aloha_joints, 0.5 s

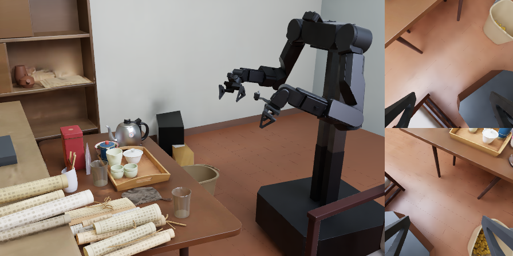R joints -2 31 0 -101 -40 33 54, 519 -239 241, 59 49 -64, 64 -77 0, 99. L joints 15 -20 -13 104 31 -15 -84, 538 170 241, 40 -28 -87, -57 -82 0, 99. Torso joints 60. Base. Camera 1433 1666 838, -33 -88 -34, -94 35 0
[0.260, -0.349, -0.233, 1.819, 0.539, -0.261, -1.472, 0.99, -0.037, 0.541, 0.003, -1.771, -0.691, 0.576, 0.946, 0.99, 0.060, 0.000, 0.000, 0.000]

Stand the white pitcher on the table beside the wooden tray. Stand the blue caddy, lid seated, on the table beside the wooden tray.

[0.260, -0.349, -0.233, 1.819, 0.539, -0.261, -1.472, 0.99, -0.037, 0.540, 0.003, -1.771, -0.691, 0.576, 0.946, 0.99, 0.060, 0.026, 0.000, 0.000]
